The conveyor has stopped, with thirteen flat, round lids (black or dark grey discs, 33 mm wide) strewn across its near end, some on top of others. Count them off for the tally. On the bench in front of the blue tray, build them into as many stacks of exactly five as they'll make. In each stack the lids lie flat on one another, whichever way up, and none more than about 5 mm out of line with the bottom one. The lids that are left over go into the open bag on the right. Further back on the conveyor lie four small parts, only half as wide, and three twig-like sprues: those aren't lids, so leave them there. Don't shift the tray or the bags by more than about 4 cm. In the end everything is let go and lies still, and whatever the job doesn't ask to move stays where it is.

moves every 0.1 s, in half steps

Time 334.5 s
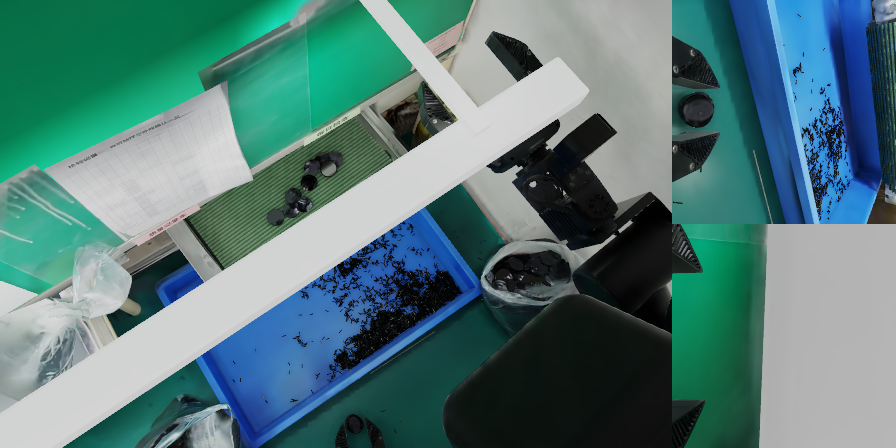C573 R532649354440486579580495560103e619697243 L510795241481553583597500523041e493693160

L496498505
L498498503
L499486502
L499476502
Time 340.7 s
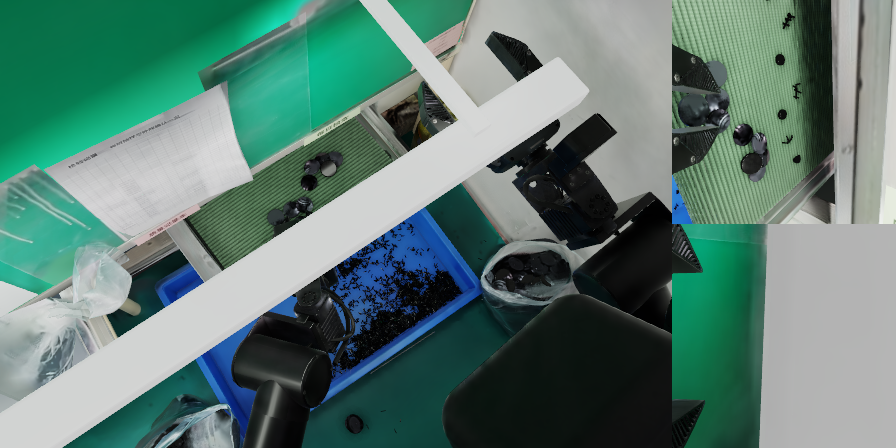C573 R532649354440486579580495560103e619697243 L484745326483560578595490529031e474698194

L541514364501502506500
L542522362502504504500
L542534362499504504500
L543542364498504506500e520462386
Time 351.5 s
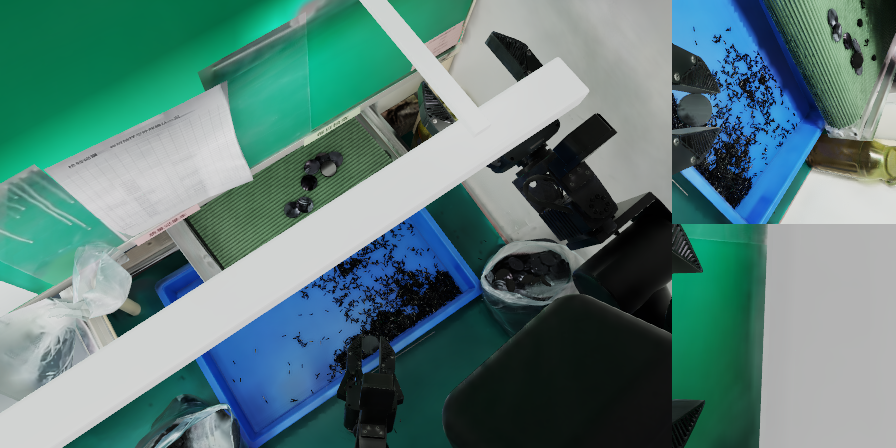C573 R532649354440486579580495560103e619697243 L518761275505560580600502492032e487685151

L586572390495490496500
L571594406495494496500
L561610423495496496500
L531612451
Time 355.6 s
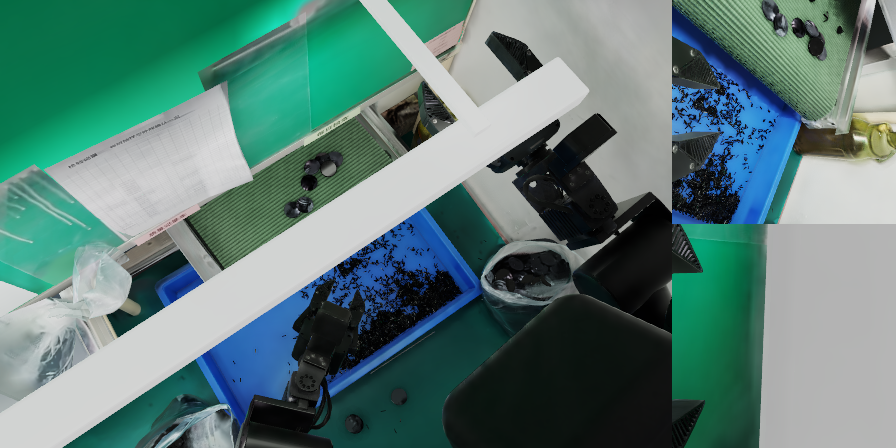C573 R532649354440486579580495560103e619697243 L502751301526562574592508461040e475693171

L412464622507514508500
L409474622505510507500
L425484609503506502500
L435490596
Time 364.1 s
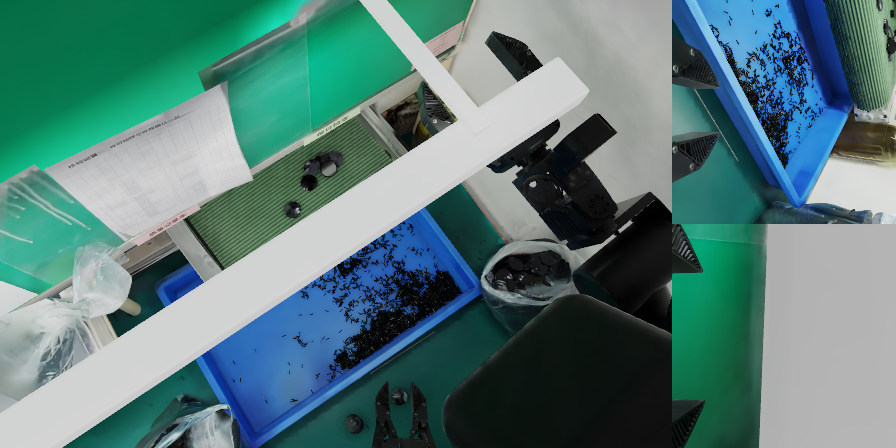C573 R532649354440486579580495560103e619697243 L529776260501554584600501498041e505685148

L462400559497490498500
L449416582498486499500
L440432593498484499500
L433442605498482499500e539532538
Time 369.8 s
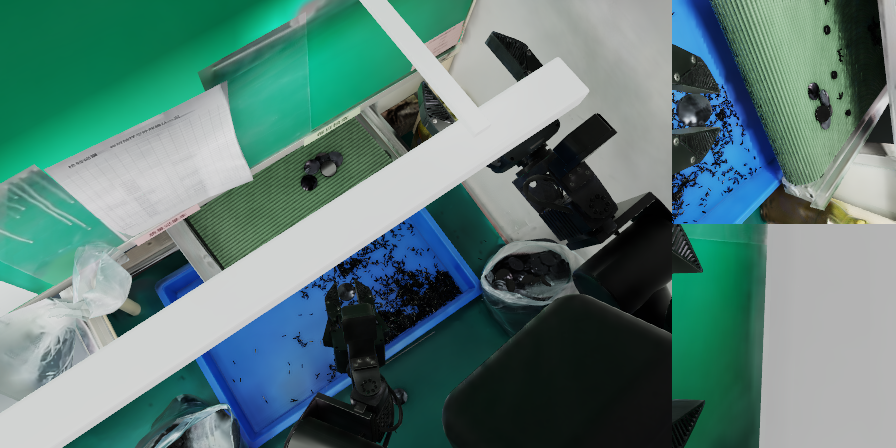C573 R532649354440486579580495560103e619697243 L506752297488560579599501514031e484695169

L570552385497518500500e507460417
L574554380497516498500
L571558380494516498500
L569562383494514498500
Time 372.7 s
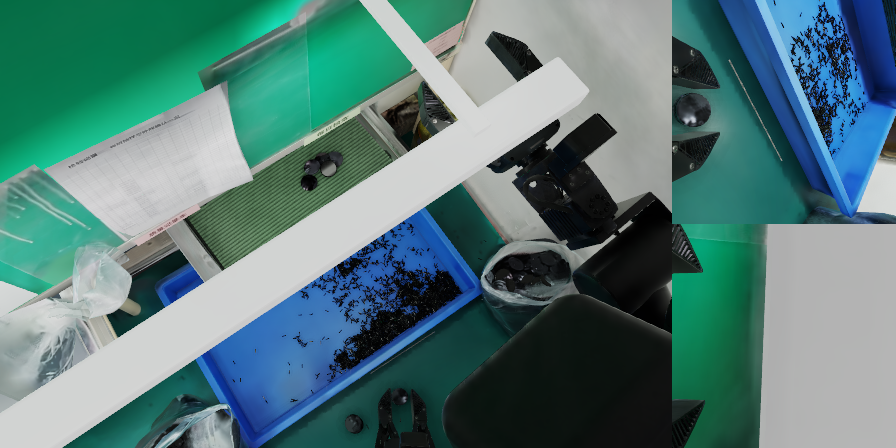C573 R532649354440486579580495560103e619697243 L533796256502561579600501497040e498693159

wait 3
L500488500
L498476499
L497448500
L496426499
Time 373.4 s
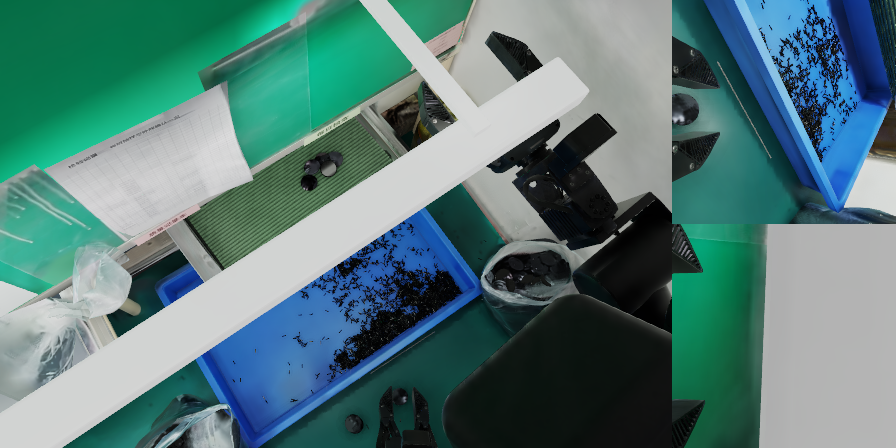C573 R532649354440486579580495560103e619697243 L533789257502561579600501496040e495690156

L488400519
L481390531
L465392567505494494500e482478478
L454404588506492489500e495496496
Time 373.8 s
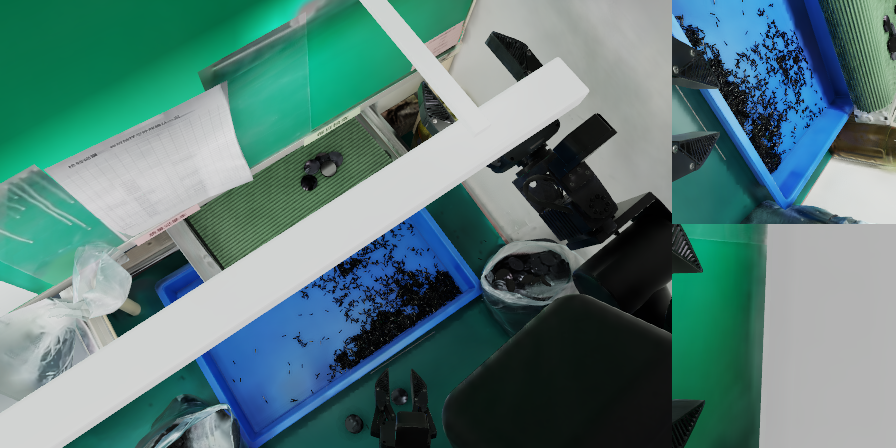C573 R532649354440486579580495560103e619697243 L528769266503561579600498498040e490686151

L442424610508488486500
L439436623512488484500
L433444631514486486500
L432444632515486484500
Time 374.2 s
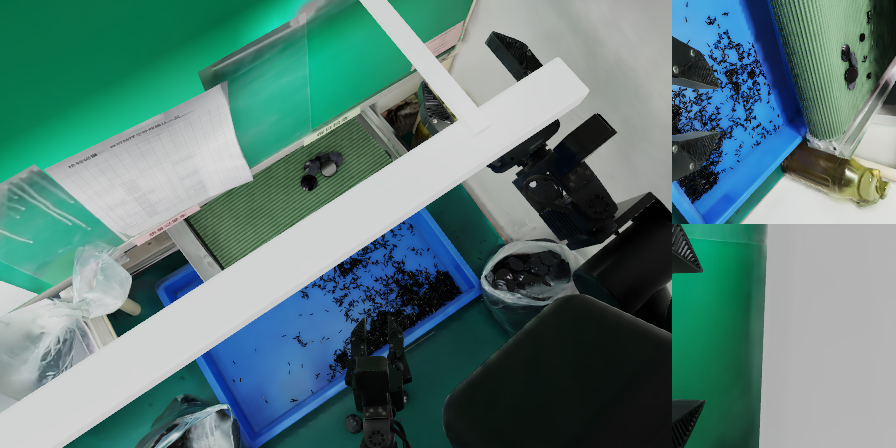C573 R532649354440486579580495560103e619697243 L518757289504555583599485505040e490691158

L435444632514486483500e527544567
L430450631512486484500e530542575
L432456632514484483500
L429466632512486484500
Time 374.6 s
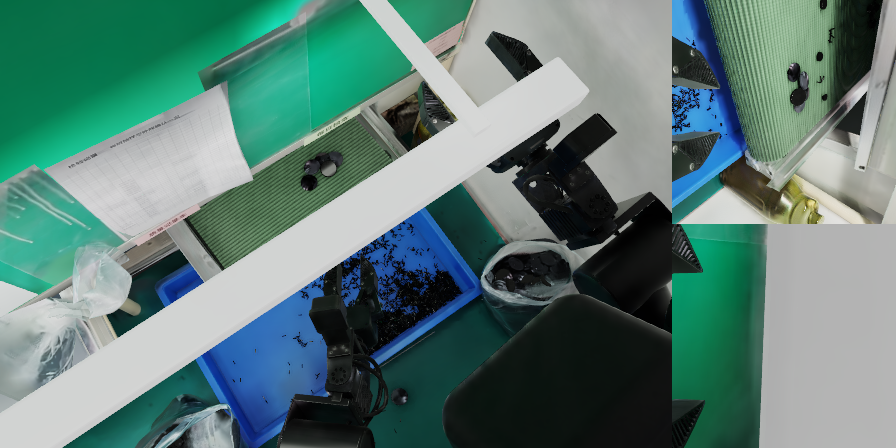C573 R532649354440486579580495560103e619697243 L506749314503548588595472512040e494699174

L432478635509490489500
L430484638508492493500
L440490626505494497500
L445496609
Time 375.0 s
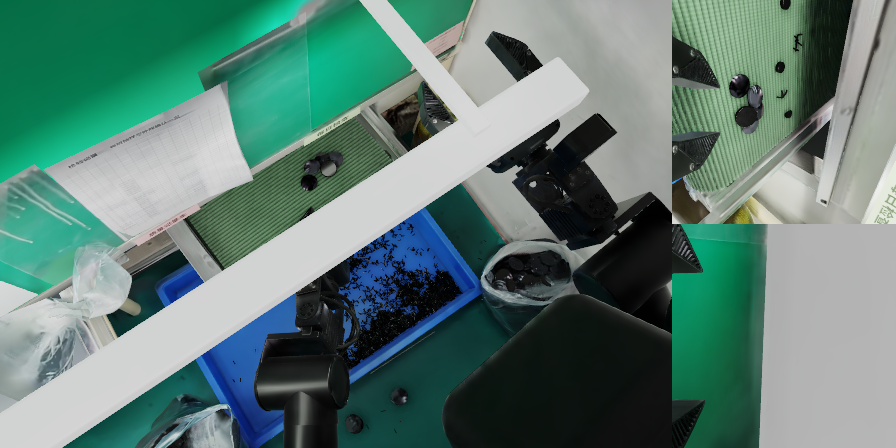C573 R532649354440486579580495560103e619697243 L494748338501545589593467515040e493703195

L462498577e465494577
L472496555e461492553
L485498526
L490498510
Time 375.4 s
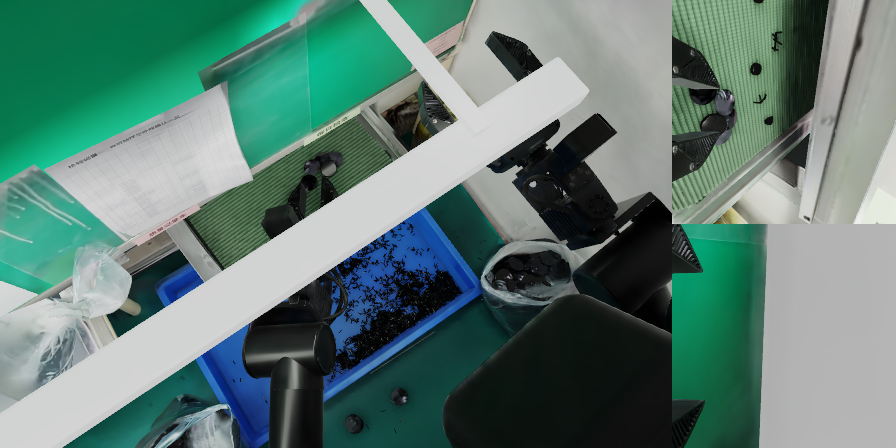C573 R532649354440486579580495560103e619697243 L490747348501545590593467515040e489702205

L494502501
L496504499
hold
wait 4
L500500510
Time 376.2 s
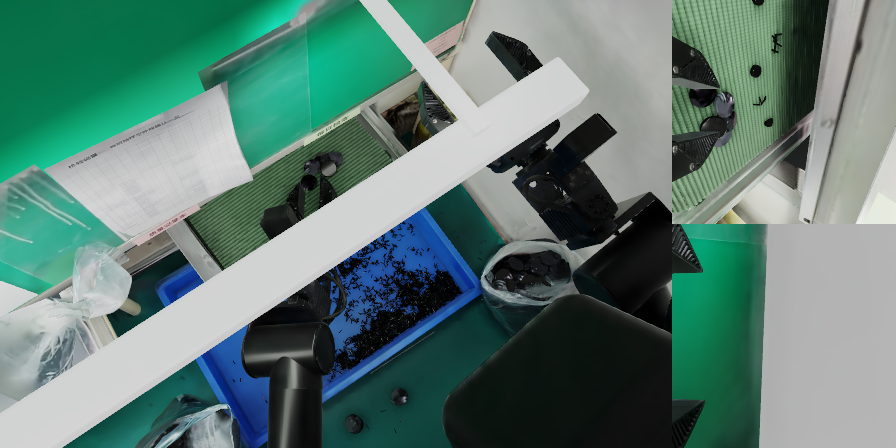C573 R532649354440486579580495560103e619697243 L490748348501545589593467516040e488702206

L497502520
L496502538
L493502551e479486552
L496506548e476484553
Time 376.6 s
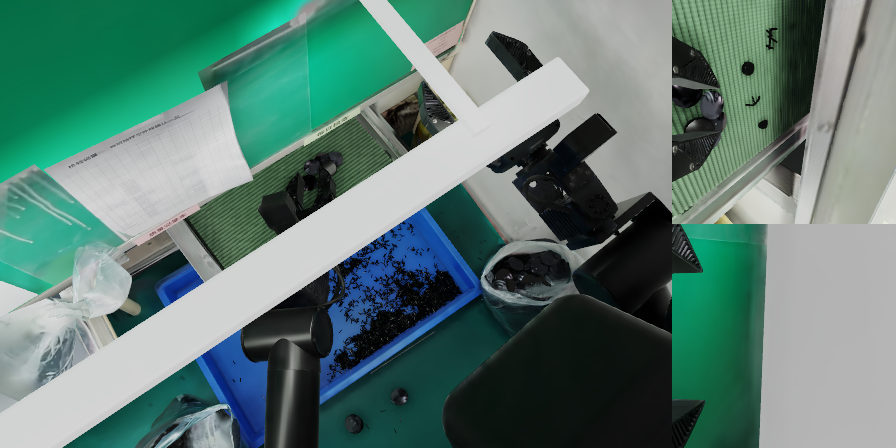C573 R532649354440486579580495560103e619697243 L489750355501545589593466516040e487701213

L492512539
L495518526
L502512520
L503508510e483492515
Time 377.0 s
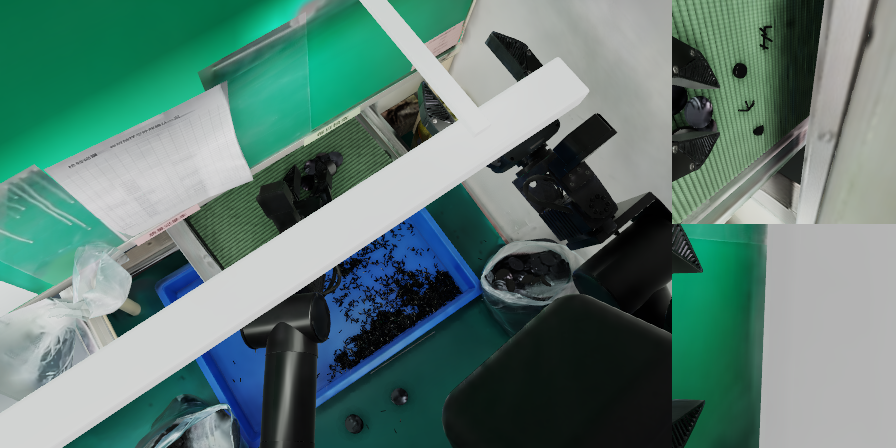C573 R532649354440486579580495560103e619697243 L488753359501545589593466516040e486699219

L505504507e479492511
L498504503500502503485
L496500502502500501485
L500500500500500500488
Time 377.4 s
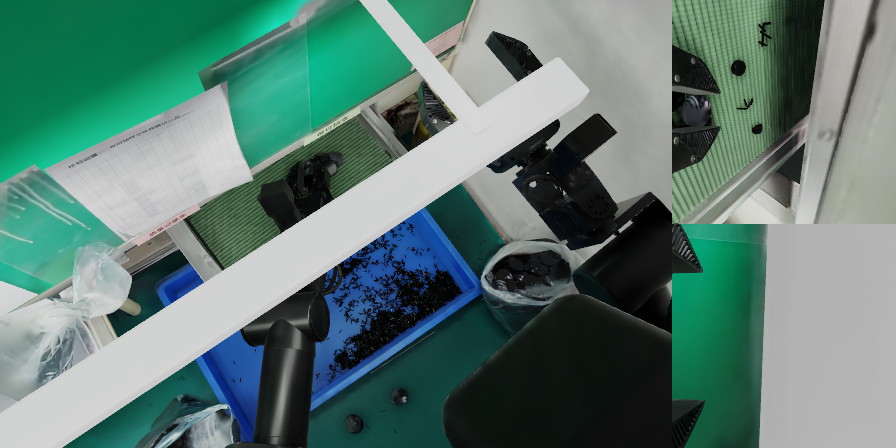C573 R532649354440486579580495560103e619697243 L488753360501544590593467515029e483698220

L501502498499500502495
hold
hold
hold
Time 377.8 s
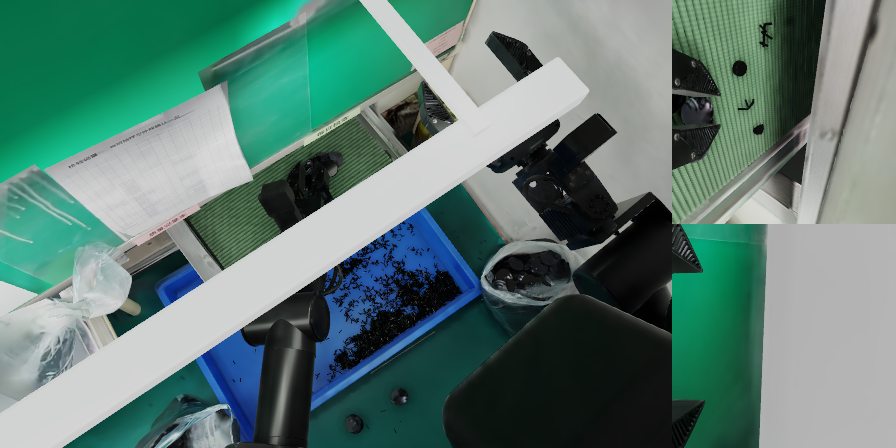C573 R532649354440486579580495560103e619697243 L488753360501544590593467516026e483698220

hold
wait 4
L500500500500500500512
L500500500500500500512
L500500500500500500509
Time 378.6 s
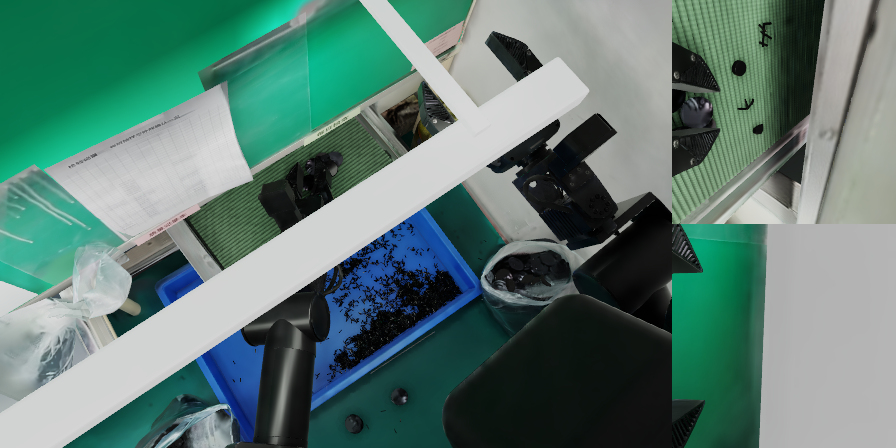C573 R532649354440486579580495560103e619697243 L488753360501544590593467516035e483698220

hold
hold
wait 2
L501490496500500500506
L502480491500500500506
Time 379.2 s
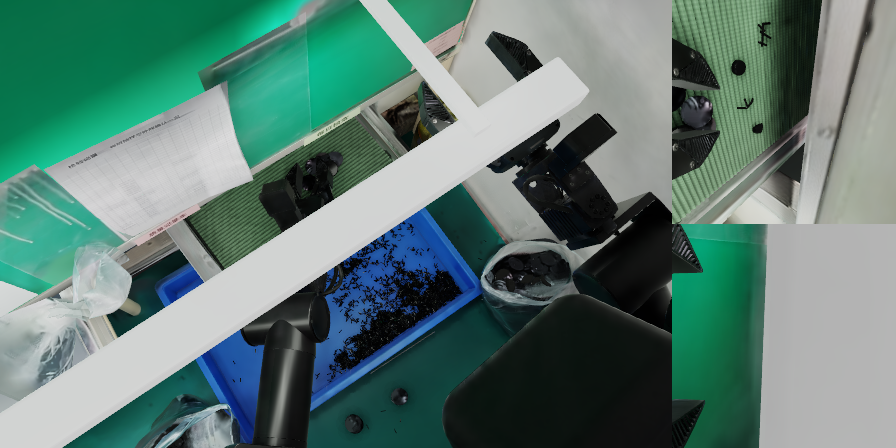C573 R532649354440486579580495560103e619697243 L488752359501545590593468515039e483698218

L504470475
L502468461
L502480466e471500462
L501494476e474496477
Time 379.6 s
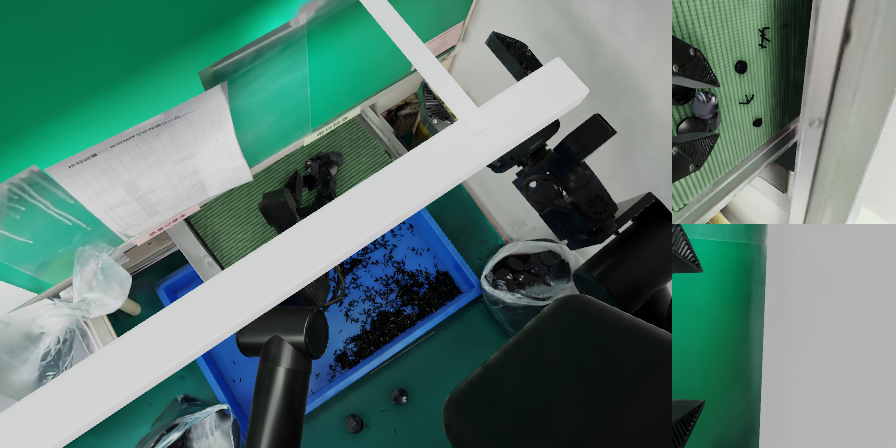C573 R532649354440486579580495560103e619697243 L489747353500545589593467516042e479699212

L501498488
L498494499
hold
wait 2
L497502500498500503500
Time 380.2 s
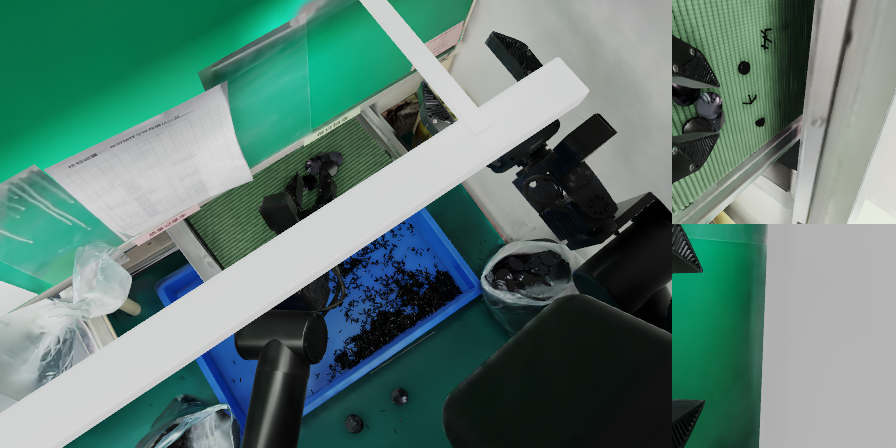C573 R532649354440486579580495560103e619697243 L489747352500545589593468516042e478698211

L496504499494502508500
L496506502488502516500
L493506502486502522500
L498506506483504528500
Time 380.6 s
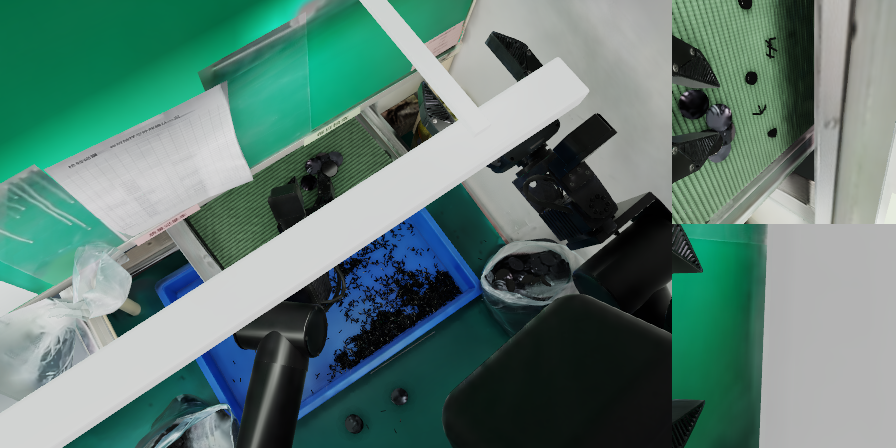C573 R532649354440486579580495560103e619697243 L487750351495554584597482518042e476697214

L500510510480504532500
L505504514483504525500
L503502515489504517500e492484539
L499510512495502509500e490488525
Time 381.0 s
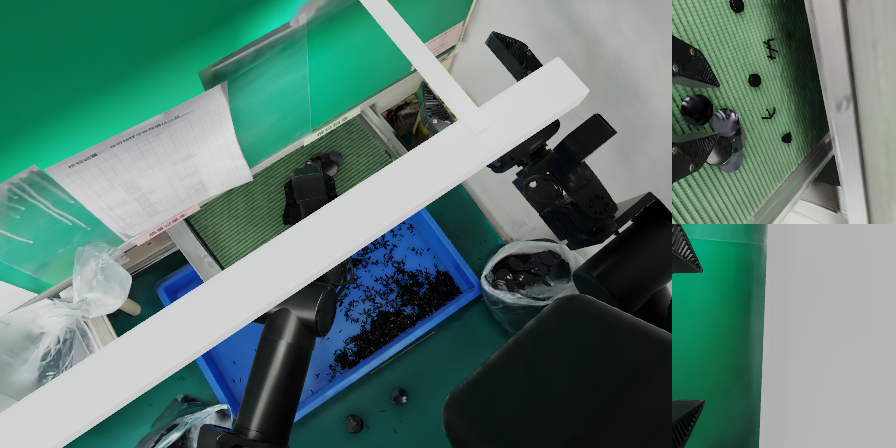C573 R532649354440486579580495560103e619697243 L487753352487561578599499516042e475695221

L497516510
L497514508
L501510506
L501502506500500500483
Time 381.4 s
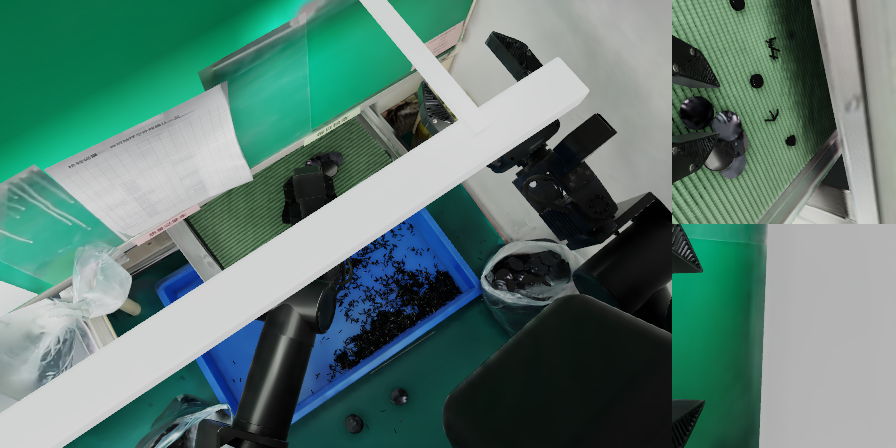C573 R532649354440486579580495560103e619697243 L487755353487561578599501516040e475694223

L502500504500500500483
L502498504500500500487
L502500501500500500495
L502500501500500500495
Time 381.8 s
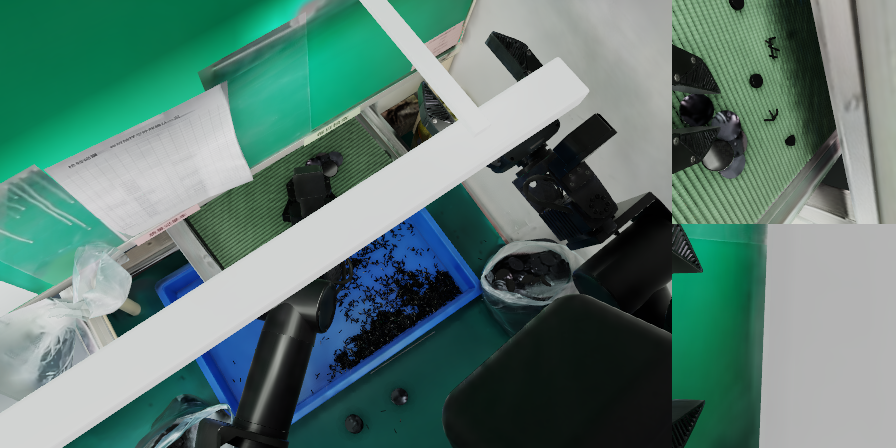C573 R532649354440486579580495560103e619697243 L487755354487561578599501516031e475694223

L502500501500500500495
L502500501500500500505
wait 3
L500492500
L500484497
L504462488
L502448478
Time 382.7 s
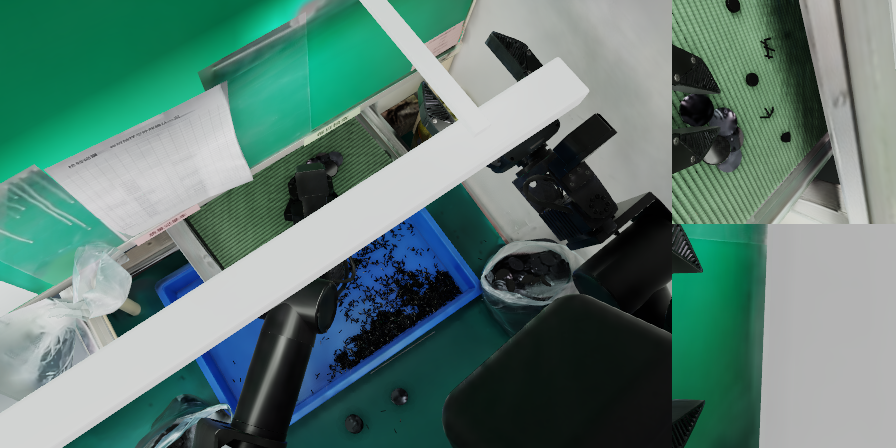C573 R532649354440486579580495560103e619697243 L488750352487562578599501516031e474694221

L520460445
L536478412500504500500
L554502382498508499500
L558508370498510499500
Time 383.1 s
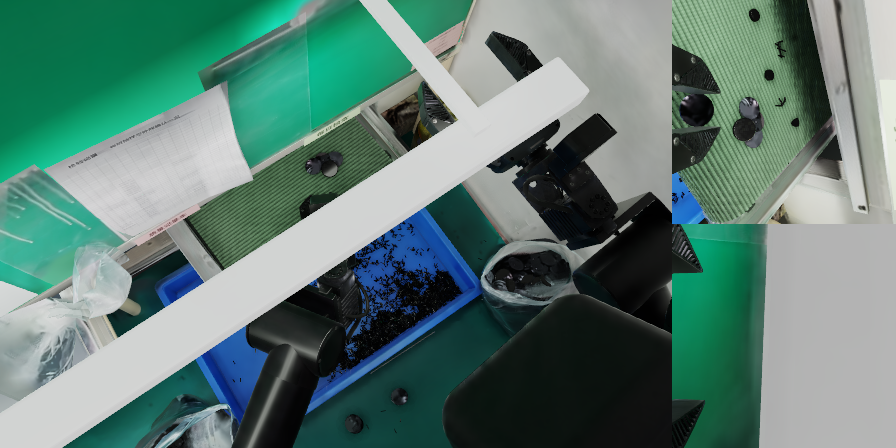C573 R532649354440486579580495560103e619697243 L495745335489561579599501513031e471696207

L563518364497512498500
L561522367498512499500
L559534366498512499500e504490388
L562544366496514499500e508486389
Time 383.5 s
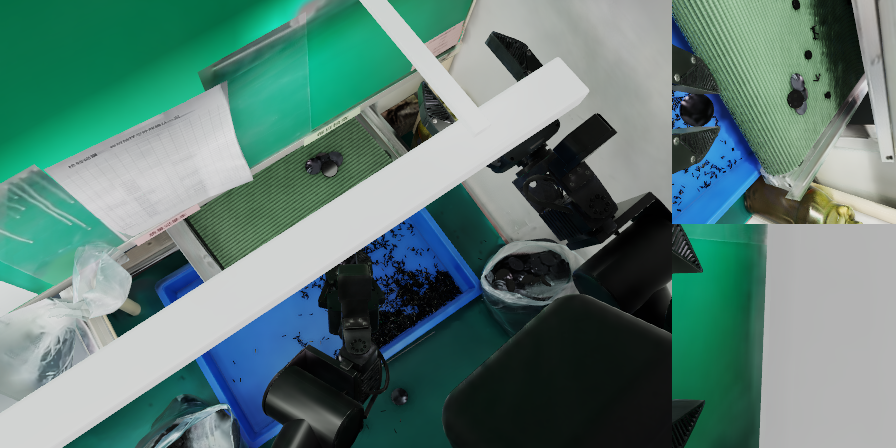C573 R532649354440486579580495560103e619697243 L507748311495560580600501505031e469694186

L563552364494512498500
L561554367497512498500
L561556367497510498500
L559558366496506499500
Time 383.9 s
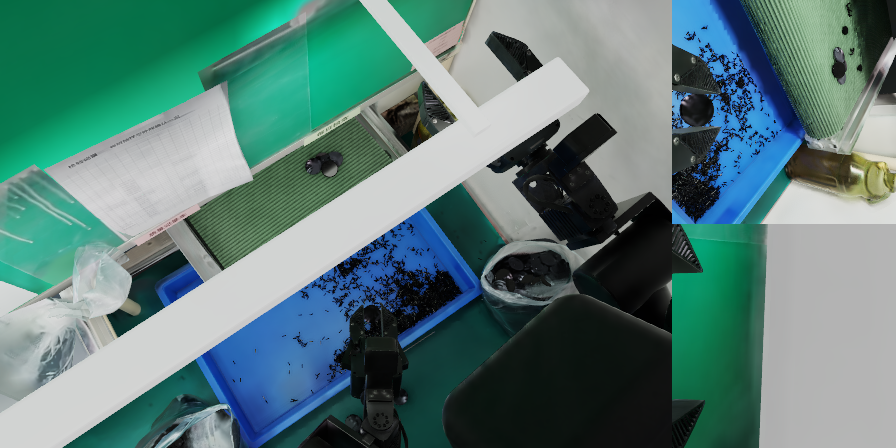C573 R532649354440486579580495560103e619697243 L518757287501559581600501498031e470690169

L561562367494504498500e534478425
L561566367494502498500e541480428
L554584380494500498500
L550602391494500498500
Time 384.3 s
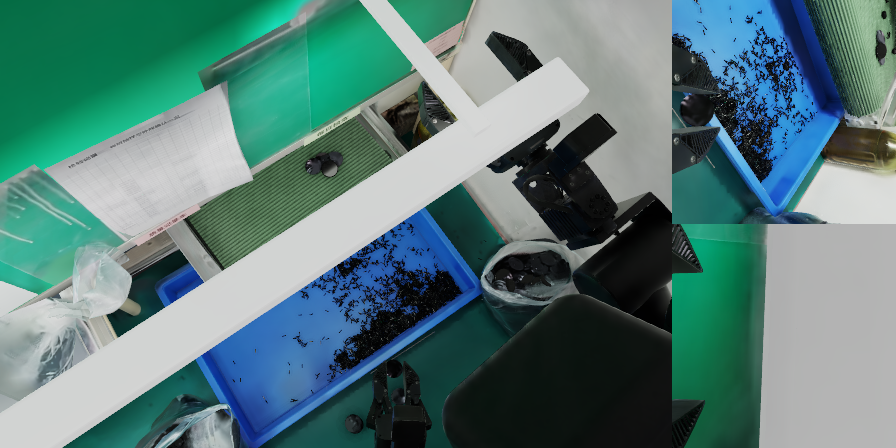C573 R532649354440486579580495560103e619697243 L528770264502560580600501497031e477687159

L535606426
L527604453
L512582479
L507564491e544520515
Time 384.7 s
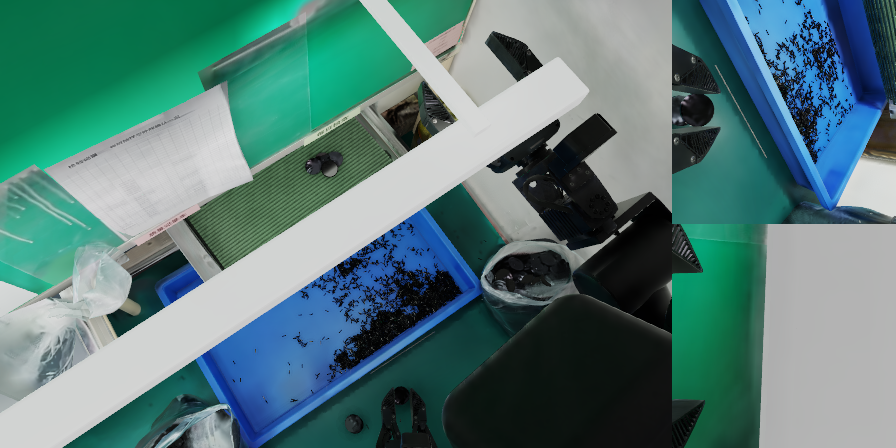C573 R532649354440486579580495560103e619697243 L533789256503561579600500496031e486691160

L502538501e534514509
L500524497
L501510498
hold
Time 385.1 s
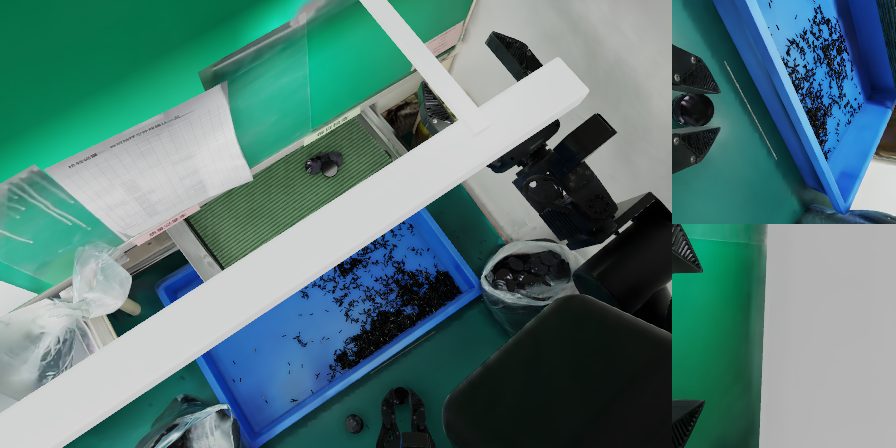C573 R532649354440486579580495560103e619697243 L533793255502562579600500497031e490693162

hold
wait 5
L500506497
L499512494
L499512494
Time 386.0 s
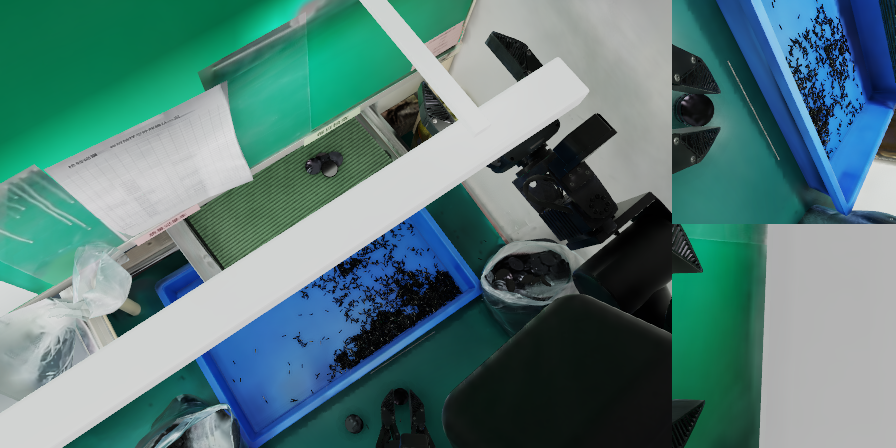C573 R532649354440486579580495560103e619697243 L533795255502561579600500497031e491694162

L500506500
L499502502500500500514
L498500503500500500511
L498500503500500500508
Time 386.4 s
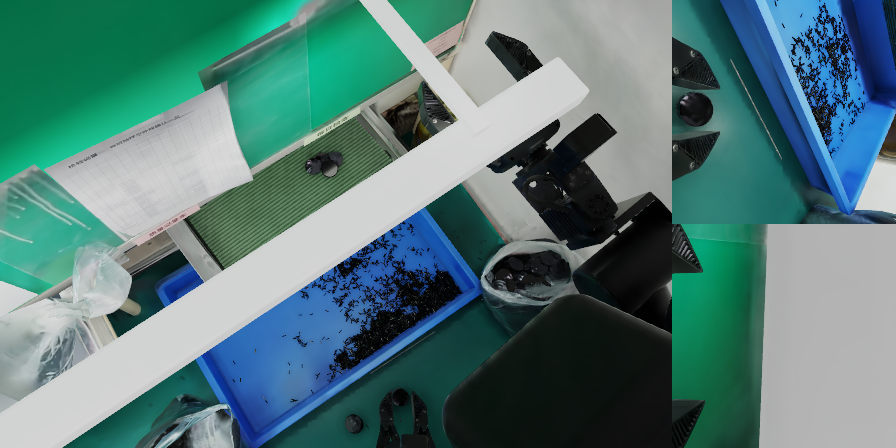C573 R532649354440486579580495560103e619697243 L533795254502562579600500497040e491694162

hold
hold
hold
hold
L499488502
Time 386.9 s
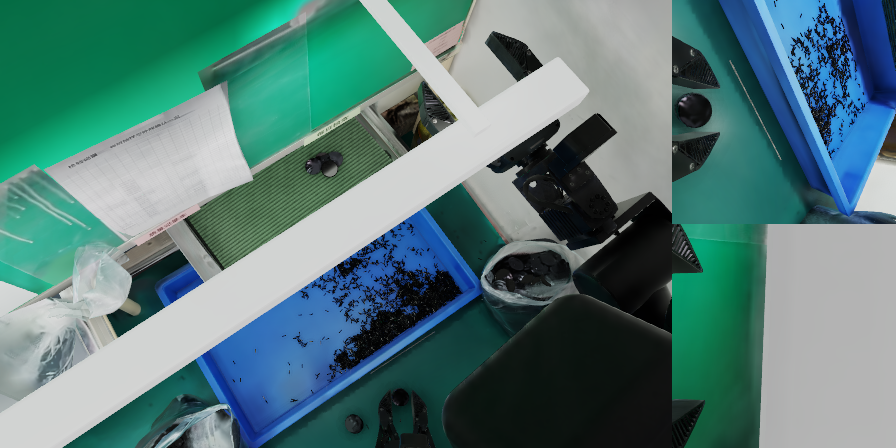C573 R532649354440486579580495560103e619697243 L533795255502562579600500497041e491693162

L499476502
L497446500
L497424500
L490402523
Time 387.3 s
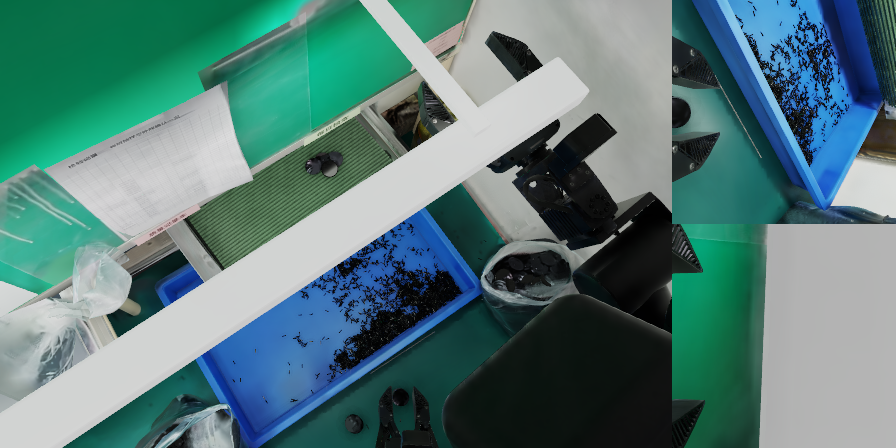C573 R532649354440486579580495560103e619697243 L532783257502562578600500497041e485690158

L481394541
L463412583504492495500e488492493
L451438611506486492500e513516515
L447454626506478489500
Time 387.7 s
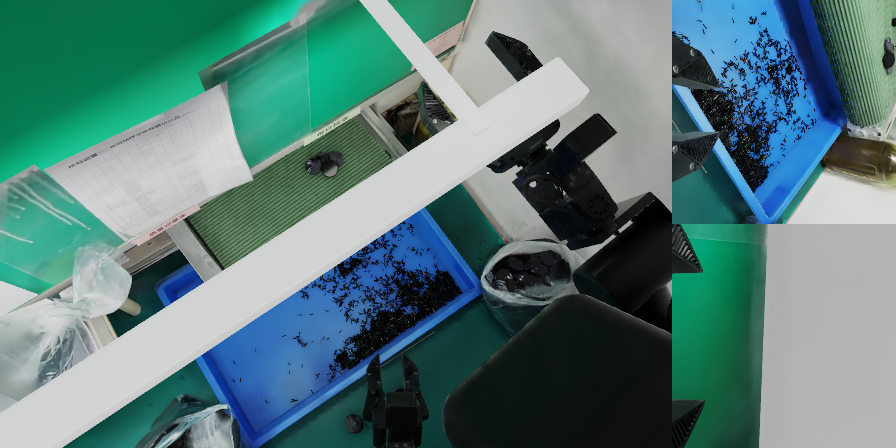C573 R532649354440486579580495560103e619697243 L525769273500561579600496503041e483689158

L446458633507476488500
L445448635508474486500
L445438632508472486500e548540558
L447428629510472485500e556538562
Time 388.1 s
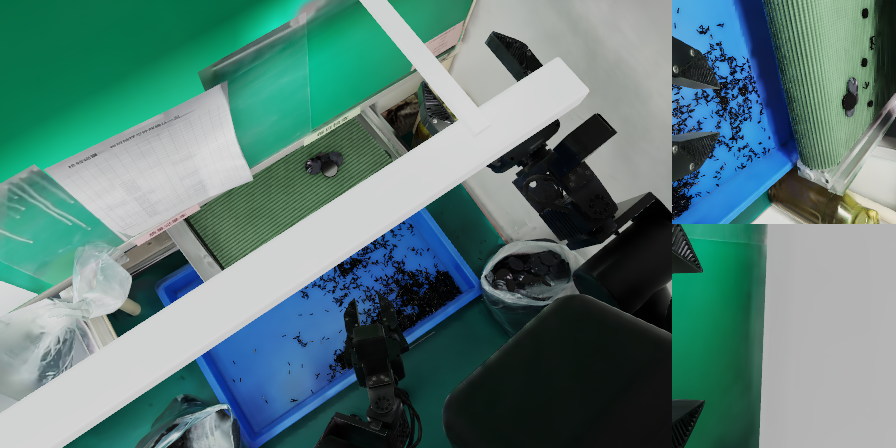C573 R532649354440486579580495560103e619697243 L514760298491559580597486521041e490697170

L451424624509470482500
L448434627507472485500
L448444634507476488500
L443464638507482491500
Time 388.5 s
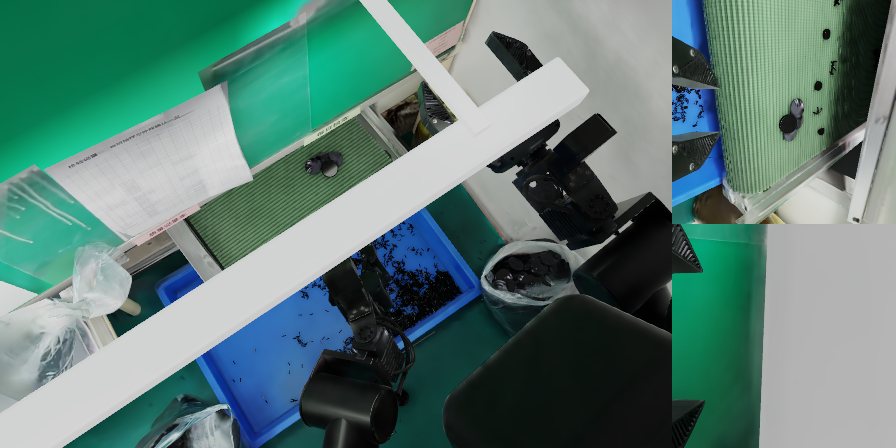C573 R532649354440486579580495560103e619697243 L504749323483558580589475537041e497703188

L444478639506486492500
L449490623502492497500
L459494610e467490607
L468498579e458486579
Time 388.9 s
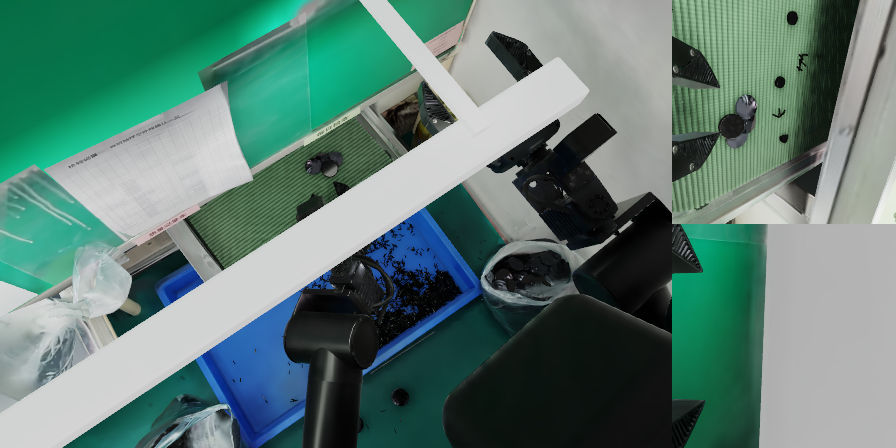C573 R532649354440486579580495560103e619697243 L495748346481557580587472541041e496703208

L474496556
L489498527
L500498510
hold
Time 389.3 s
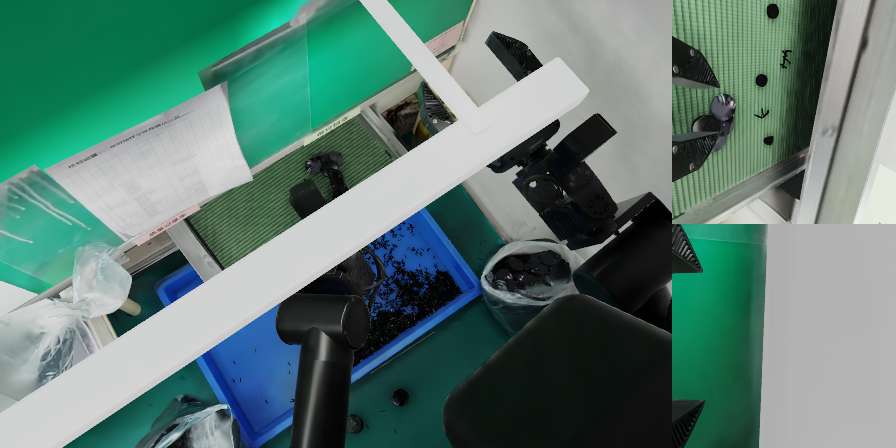C573 R532649354440486579580495560103e619697243 L492748351480557580587473541041e494701215

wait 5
L503500505498498503500
L507502511496496505500
L513502515493492509500
L512504517490490513500e497486546
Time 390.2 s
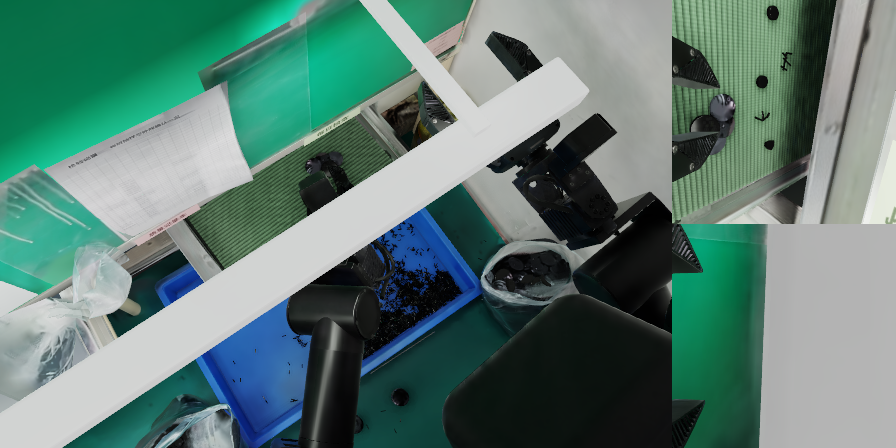C573 R532649354440486579580495560103e619697243 L494749352474559576586479547041e496700220

L520504526488488516500e480474568
L510504533484486523500
L508504535490492515500
L500502536499500512500
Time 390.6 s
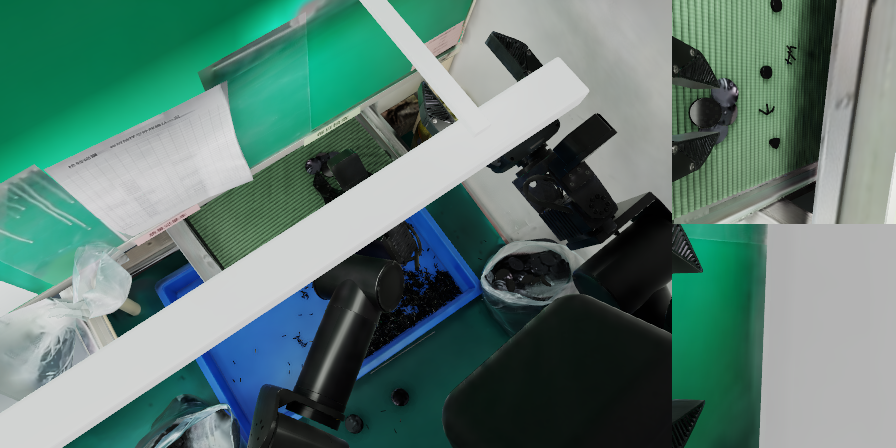C573 R532649354440486579580495560103e619697243 L497752357462563568583490555041e491694234

L491510521499500507500
L490508515501500506500
L493504509
L491502505
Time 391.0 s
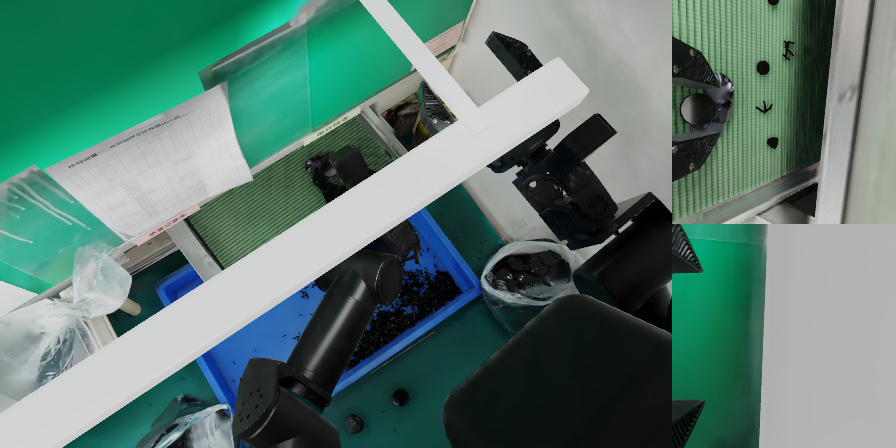C573 R532649354440486579580495560103e619697243 L496754360461562568583492555041e488689240

L493502502499500502484
L497502500499500502484
L497498500500500503488
L497500500500500500494
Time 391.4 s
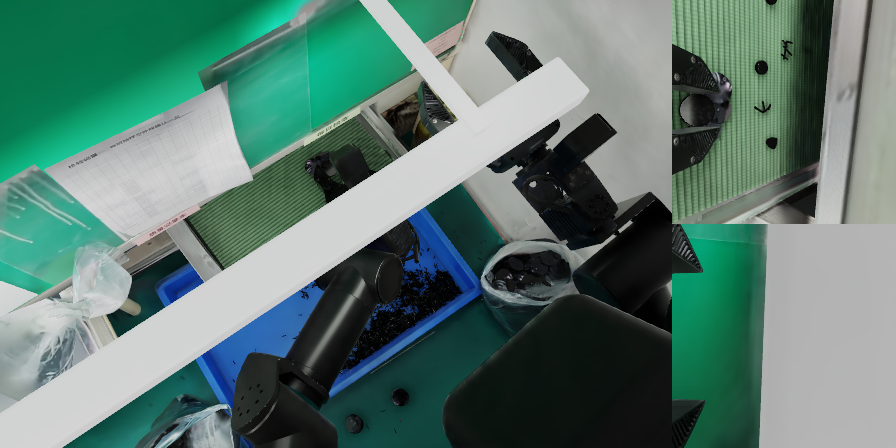C573 R532649354440486579580495560103e619697243 L496754360461561568583493555031e487688241

L497500498500500500494
L496500499500500500494
L496500499500500500504
hold
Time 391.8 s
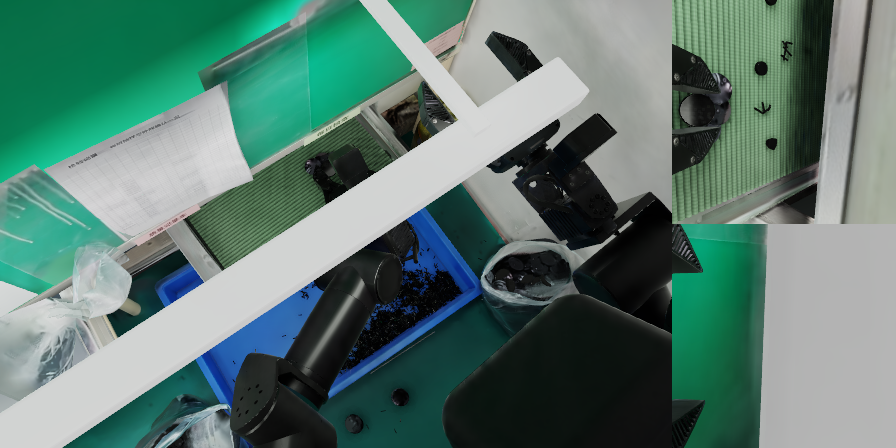C573 R532649354440486579580495560103e619697243 L496754360461561568583493555031e487688241

hold
hold
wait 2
L501492498
L502486497
